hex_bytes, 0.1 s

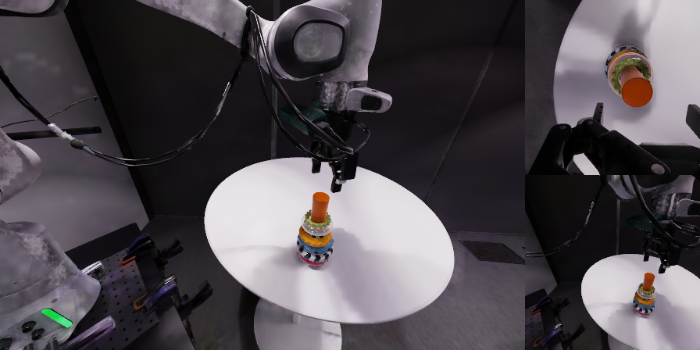R 145 234 385, 0 100 1, -24 -1 97, 88. Camera 490, -1 48 88, 100 2 0

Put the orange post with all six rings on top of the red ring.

800800800800800800000
